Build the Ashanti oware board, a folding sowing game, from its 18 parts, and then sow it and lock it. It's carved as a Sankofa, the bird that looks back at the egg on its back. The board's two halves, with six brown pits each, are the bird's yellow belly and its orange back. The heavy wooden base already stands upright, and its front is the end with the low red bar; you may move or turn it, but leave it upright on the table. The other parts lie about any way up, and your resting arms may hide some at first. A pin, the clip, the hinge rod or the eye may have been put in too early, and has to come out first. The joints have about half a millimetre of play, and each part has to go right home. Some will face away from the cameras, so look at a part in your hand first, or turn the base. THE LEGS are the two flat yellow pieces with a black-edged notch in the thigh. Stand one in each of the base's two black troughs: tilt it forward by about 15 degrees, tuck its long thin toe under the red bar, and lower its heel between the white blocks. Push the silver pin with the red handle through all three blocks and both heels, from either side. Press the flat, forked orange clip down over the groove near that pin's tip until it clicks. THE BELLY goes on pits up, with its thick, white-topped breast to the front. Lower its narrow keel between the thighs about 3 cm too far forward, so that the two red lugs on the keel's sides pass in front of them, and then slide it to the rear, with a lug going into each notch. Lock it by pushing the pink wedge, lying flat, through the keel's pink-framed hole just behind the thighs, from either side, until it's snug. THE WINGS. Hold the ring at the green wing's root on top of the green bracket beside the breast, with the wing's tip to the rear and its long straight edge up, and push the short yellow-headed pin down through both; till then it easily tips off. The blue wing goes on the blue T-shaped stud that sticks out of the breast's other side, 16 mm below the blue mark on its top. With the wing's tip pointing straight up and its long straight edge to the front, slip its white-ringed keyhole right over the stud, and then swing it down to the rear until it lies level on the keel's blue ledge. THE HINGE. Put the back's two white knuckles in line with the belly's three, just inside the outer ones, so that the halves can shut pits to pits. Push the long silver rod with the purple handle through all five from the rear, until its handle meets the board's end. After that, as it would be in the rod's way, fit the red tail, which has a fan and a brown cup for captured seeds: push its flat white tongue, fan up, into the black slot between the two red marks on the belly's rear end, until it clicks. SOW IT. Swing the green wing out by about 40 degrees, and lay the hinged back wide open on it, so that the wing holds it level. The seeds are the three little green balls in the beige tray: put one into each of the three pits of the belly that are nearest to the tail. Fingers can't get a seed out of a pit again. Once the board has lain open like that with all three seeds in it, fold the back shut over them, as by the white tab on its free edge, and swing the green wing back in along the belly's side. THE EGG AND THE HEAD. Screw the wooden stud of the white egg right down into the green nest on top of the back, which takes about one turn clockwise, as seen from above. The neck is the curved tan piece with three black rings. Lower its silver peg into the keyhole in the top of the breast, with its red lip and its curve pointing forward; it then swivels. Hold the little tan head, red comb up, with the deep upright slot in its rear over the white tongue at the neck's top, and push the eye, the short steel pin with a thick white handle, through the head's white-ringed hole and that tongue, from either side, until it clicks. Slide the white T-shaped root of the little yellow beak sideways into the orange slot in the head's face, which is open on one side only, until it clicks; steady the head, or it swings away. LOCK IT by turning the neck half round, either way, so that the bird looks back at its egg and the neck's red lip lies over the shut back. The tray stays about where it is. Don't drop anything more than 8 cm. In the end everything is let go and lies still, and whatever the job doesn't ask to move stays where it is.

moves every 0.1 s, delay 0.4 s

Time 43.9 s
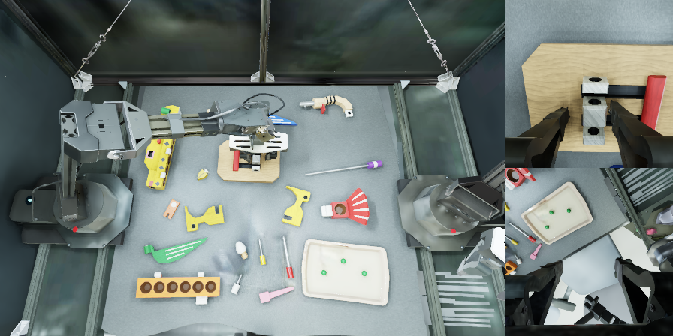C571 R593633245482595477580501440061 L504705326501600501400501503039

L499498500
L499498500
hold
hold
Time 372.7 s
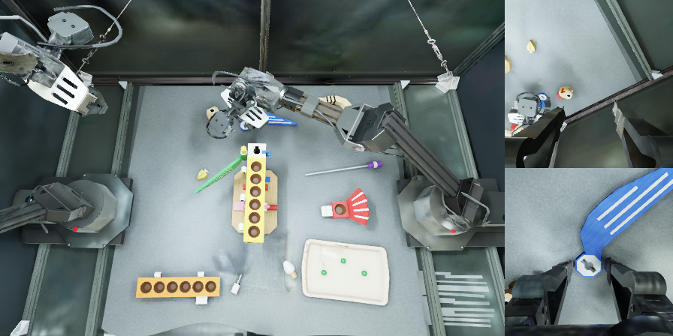C571 R496710357496600497569500428033 L420634331519595523418502558047

R500494501
R500490501
R499486500
R500485500
R499483501
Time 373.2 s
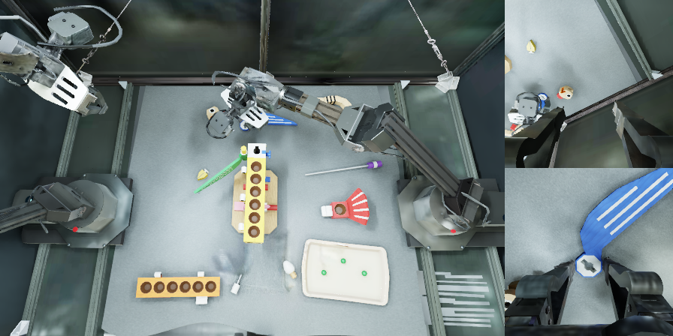C571 R496709357496600497569500428032 L420634331519595523418502558047

R499482501
R499486501
R499492501
R498494501
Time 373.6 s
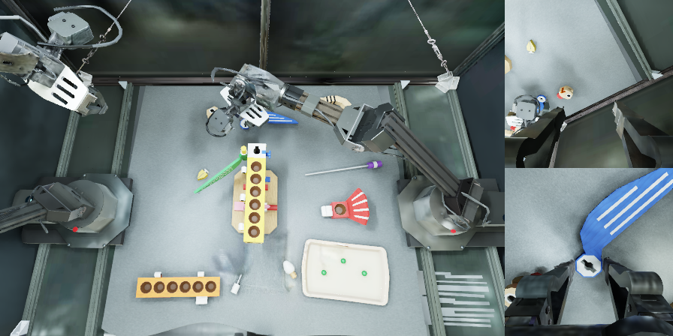C571 R496705357497600496570500428032 L420634331519595523418502558047

R499495501
R500497501
R499497501
R500497501
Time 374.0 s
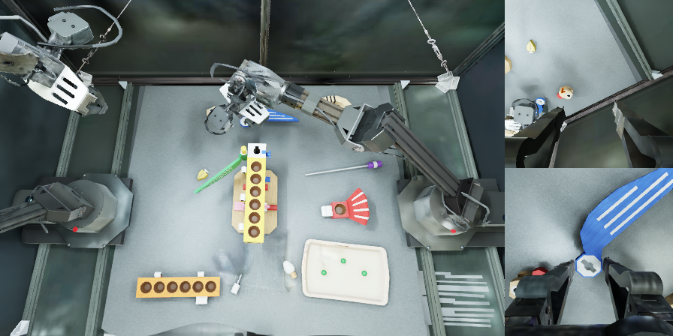C571 R496703357496600497570500428032 L420634331519595523418502558047

R500498501
R500498501
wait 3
R500493499
R501487497
R502476494 L503496499498500500500
R502466491 L506492499497500499500
R503459488500501502490 L513494499494500498500
R503458483 L517499499491500497500
R502466484 L516500499492500497500
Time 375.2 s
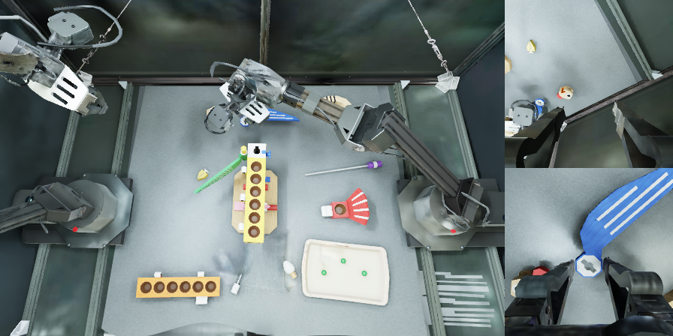C571 R496700357497600496569500428032 L420634331518596522418502558047

R504468482499501501490 L518504498490500496460
R505466480499502502490 L520507498489499496460
R506462479499502502490 L522509498488498496466
R508463476498502502490 L523511498487498496485
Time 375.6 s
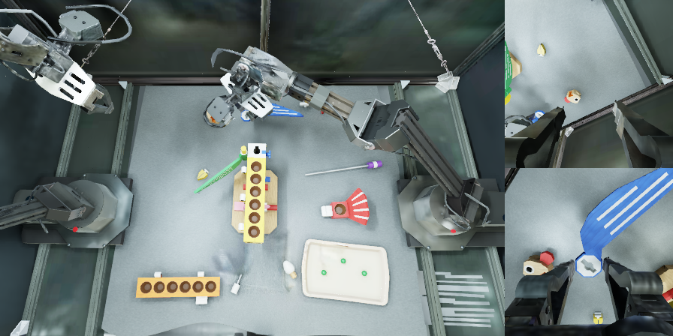C571 R497686353495600497568501427032 L425635330520597513419509559047

R509466474497503502490 L524512499487498495500
R509466474496504503490 L524513498486498495500
R511468472495505503490 L523514497486497495500
R512471469493505503490 L522515496485496496500
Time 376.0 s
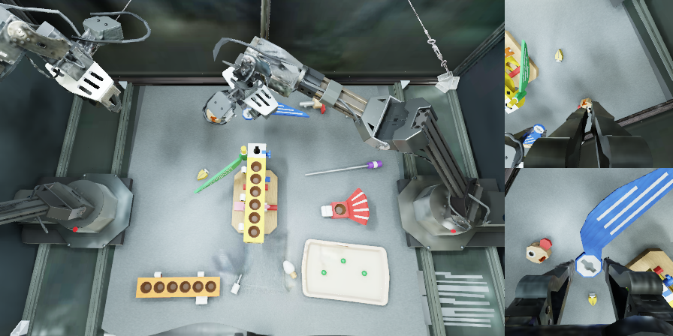C571 R499674347492600496565502424032 L432639329523597498420520556000

R513473469493506502490 L522516496485496496500
R514477466491507502490 L522516495484495496500
R516480464488508502490 L522516495484495496500
R515485466488507502490 L519515495485495497500
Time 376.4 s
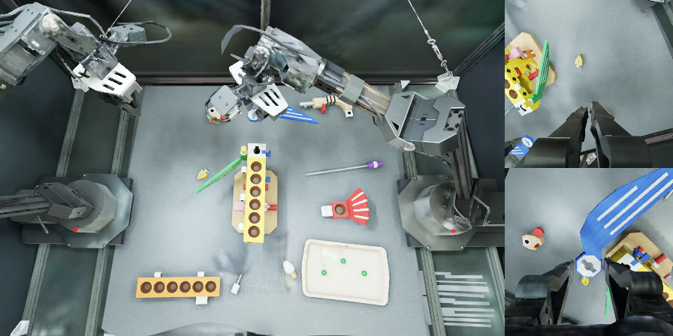C571 R503662339487599491559500420032 L441644328528594483420533550000

R515489466486508502490 L522516494483494497500
R517492464484510501490 L524518494481492496500
R512497475488507501490 L517512496487494497500
R511499477487507500490 L518512495486493497500
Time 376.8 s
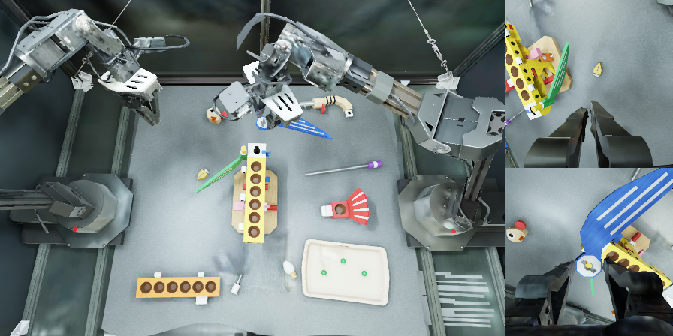C571 R509653328483597481551492414032 L449650327532589467420544540000

R512501473484509500490 L521514495483491497500
R515501471481511499490 L525518494480490497500
R514501471480512499490 L525518494479489497500
R512503473480512499490 L525517495479488498500
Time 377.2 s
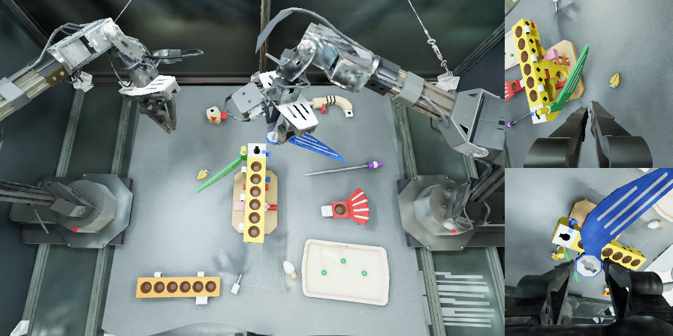C571 R513649317478592468543480412032 L456656325538581454419552525000

R510503475479512498490 L524517496480487498500
R508504477479511498490 L524517496480487499500
R508505478479511498490 L524517497480486500500
R506504480480512498490 L523518496480486501500
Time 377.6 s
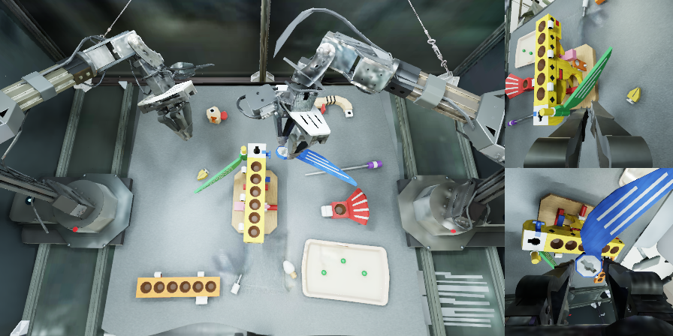C571 R519648307473583452530460413032 L465663324545567441418557502000

R505503482479512497490 L523518497481486501500
R504503484479512497490 L522517497483487501500
R503503487480511498490 L520515496485488501500
R500504492486508498490 L514509497490492501500
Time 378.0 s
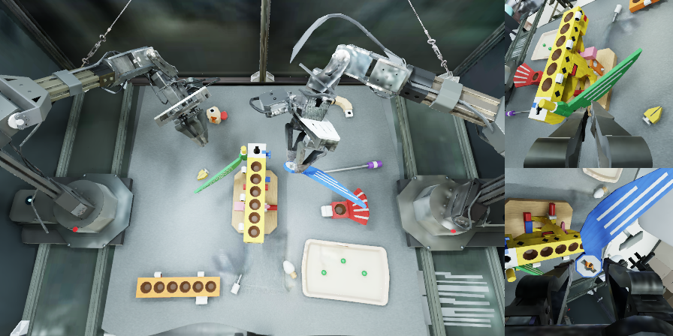C571 R522647299466571438518441422032 L473671323555553436419554475000

R500504494487507498490 L511506497491494501500
R500504495487507498490 L510505497492494501500
R500505495487507498490 L509505497493494501500
R499505497491505498490 L507502497495496500500
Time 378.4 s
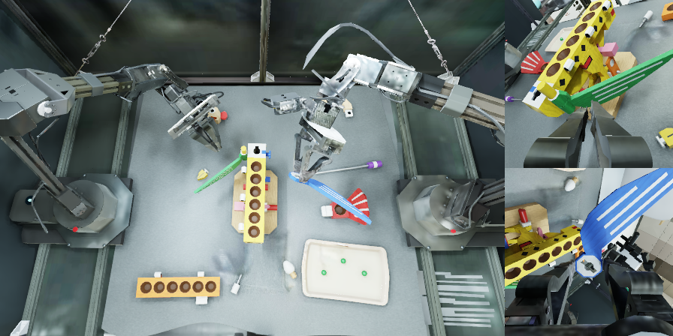C571 R523646295458558430507425434032 L480679323562544435423546456000

R498505498492505498490 L506500497496497500500
R498505499491505498490 L505500497496497500500
R498505499491505498490 L505500497496497500500
R499506499491505498490 L505500497496497500500
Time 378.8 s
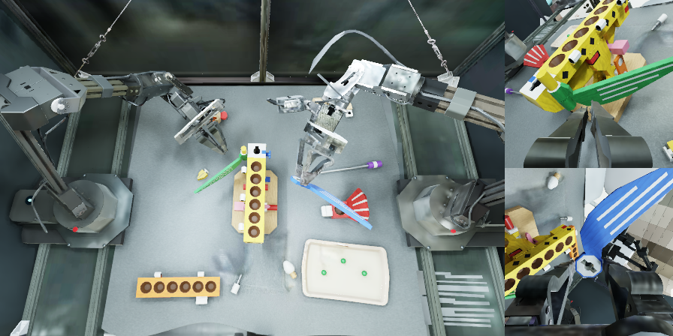C571 R524646293454550427501418443032 L483682323565540436425541449000

R499506500491505499490 L506500496496497500500
R499505499493504499490 L505499496497498500500
R498505500495502499490 L502496497
R498506500497501499490 L501494498
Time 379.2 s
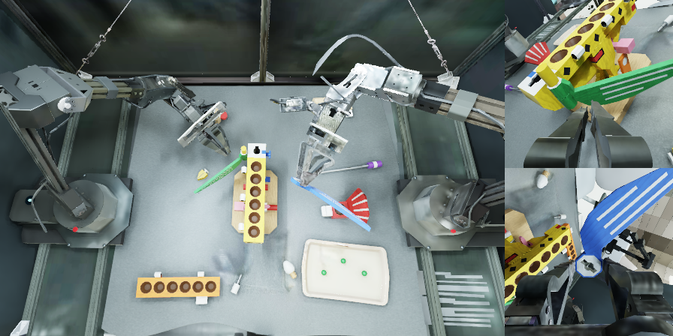C571 R524645292450544426497413450032 L485684322567539437426539445000

R498506501 L500494499
R498506501 L500494499
R499506501 L500494499
R499506501 L500494499
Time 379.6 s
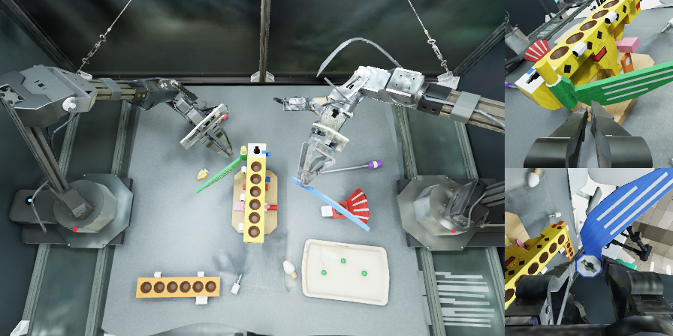C571 R524645292447541426496411454032 L486685322567538437426537444000

R499506501 L500494499
R499505501 L500496499
R500503500 L500496500
L500497500
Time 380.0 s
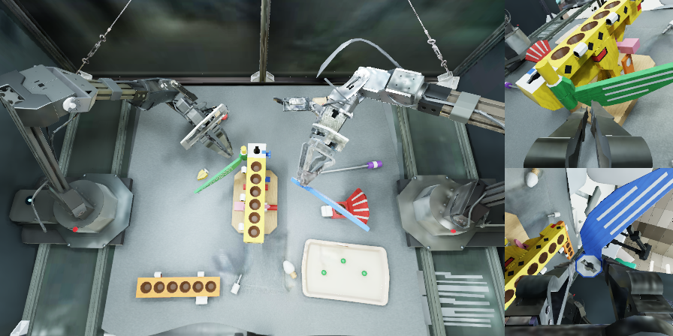C571 R524645292447540425495411455032 L486685321568538437426537443000

hold
hold
hold
hold
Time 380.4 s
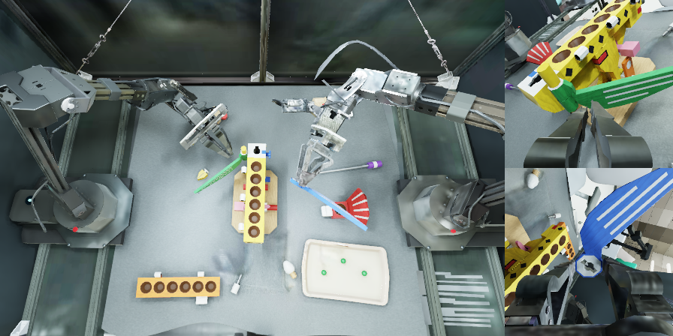C571 R523646292447540425495411456032 L486684321568537437427537443000

R500499500493504499490 L504503498499499500500
R499498500487509499490 L507506497
R498498501483512498490 L506505497
R498498503482514498490 L503506498
R498497504482514498490 L501506500
R499496505482514498490 L501505500
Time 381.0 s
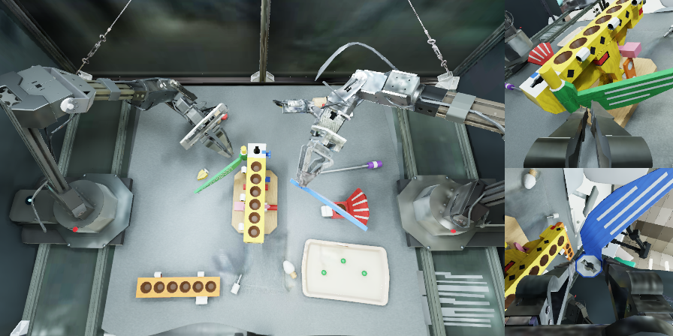C571 R523647292445535425493408462032 L487684321569537437427537442000

R498496507482514498490 L501505500
R498497509482514498490 L500506500
R498499511483514499490 L501504501
R499500513483514499490 L501502500
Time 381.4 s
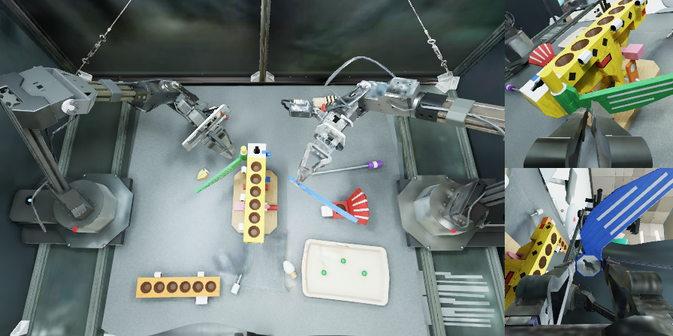C571 R522647293433521429486402485032 L488684320569537437427537442000

R499502515483515498490
R499504516483515498490
R499508517482515498490
R499509518482515498490
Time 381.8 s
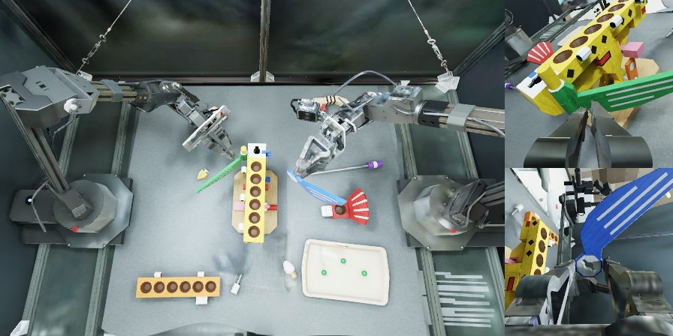C571 R521647297421508439484402508032 L488685320568537437427536442000

R500513520483515497490
R500514520484515497490
R501517522484516497490
R501520522485516497490
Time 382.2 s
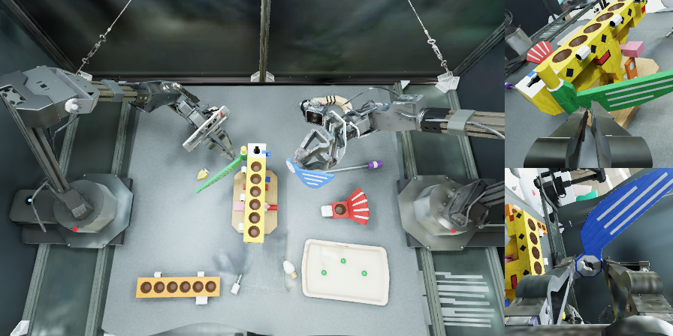C571 R521649304411498454486406531032 L488685320568537437427536442000

R502524523486517496490
R502526522486517496490
R501530519487516496490
R500532514489514496490
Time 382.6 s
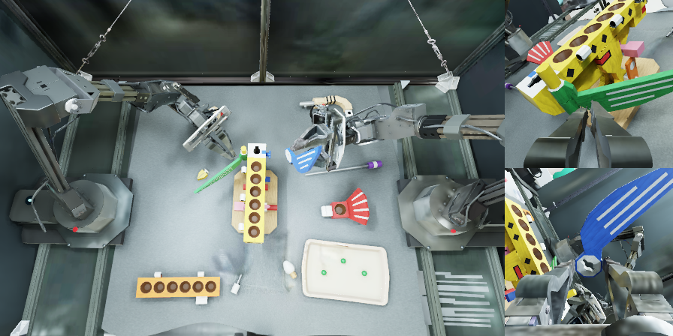C571 R521655312404494474491415551032 L488685320568537437427536442000

R497534508491512495490
R495532504493510495490
R496523499496505497490
R495519495498502497490
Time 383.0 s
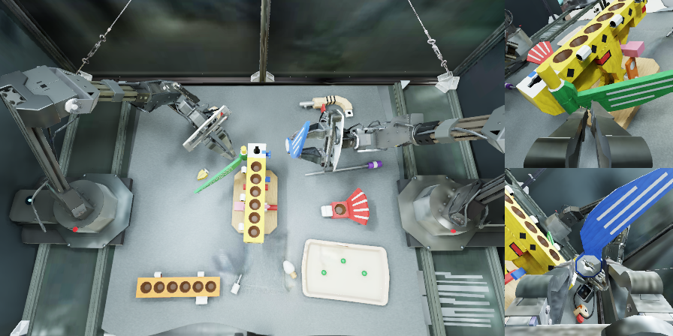C571 R521666322400497499501425566032 L488685320568537437427536442000

R494517493499501498490
R493516492499501498490
R494510491
R493505492
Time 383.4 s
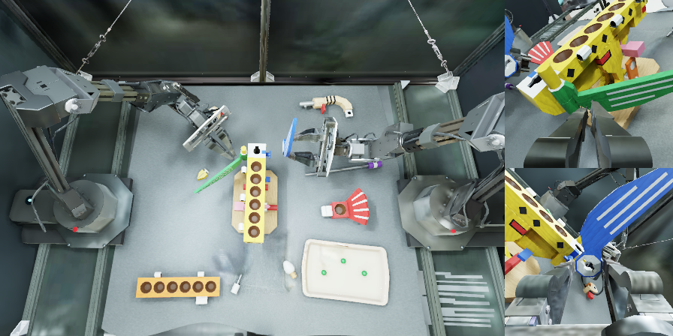C571 R520674324400502508504428569032 L488685321568537437427536442000

R492503493
R491502492501498501490
R492500492
R491498493
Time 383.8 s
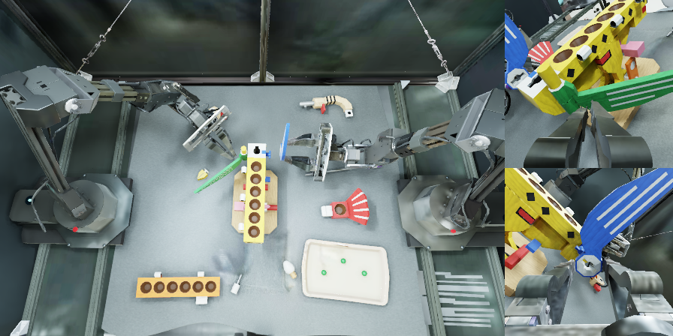C571 R519680323401505511504429570032 L488685321568537437427536442000

R490497494501497501490
R490498495501497501490
R492498494
R495497494
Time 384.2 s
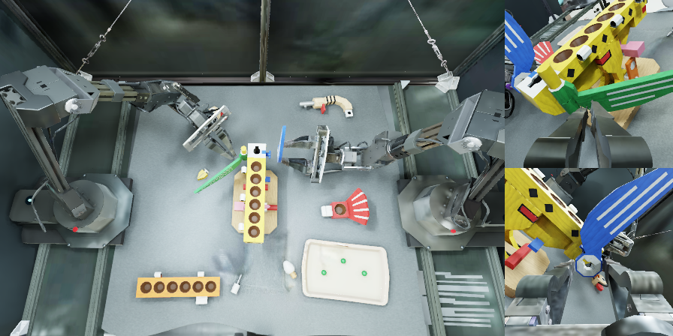C571 R517681323401505512504428570032 L488685321568537437427536442000

R496496493
R497496493
R497496493
R497496493
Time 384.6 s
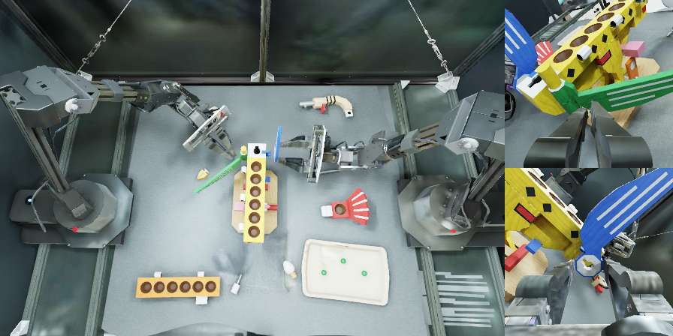C571 R515681323401505511504428569032 L488685321568537437427536442000

R497496495
R498497497
R499498498
hold
hold
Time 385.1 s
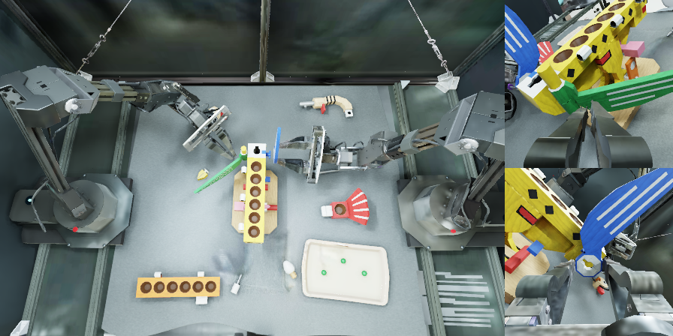C571 R515681322401505510503428569032 L488685321568537437427536442000

hold
R498499501 L503500500
R497499501 L506501499499500501500
R497500501 L506500499
R496501500 L506500498
R495502499 L506500499
R494501499 L505501499
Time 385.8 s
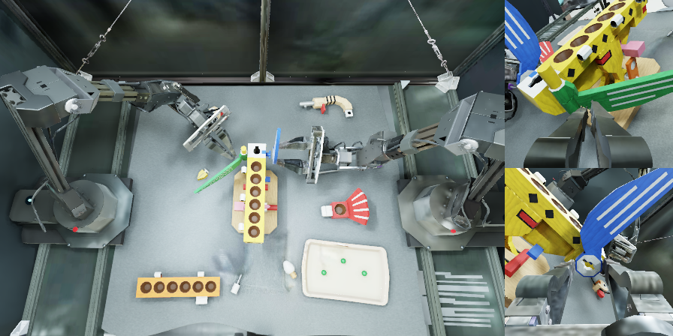C571 R514680322400504509504428569032 L489685321569537437427537442000

R493502500 L504500499
R495503500 L502500500
R496503499
R496503499 L502500500
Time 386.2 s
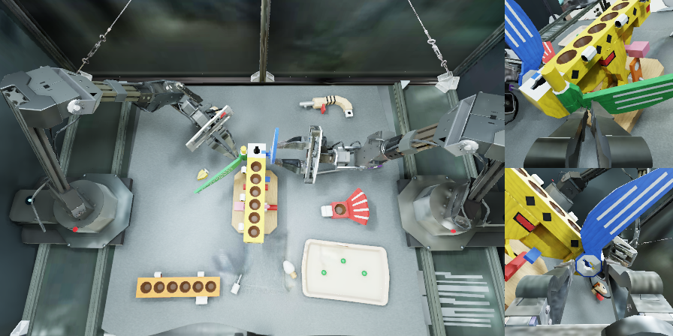C571 R512679322400503509504428569032 L491685320568537437427537442000

R496503499 L502500500
R497503500 L502500500
R497503500
R496502499
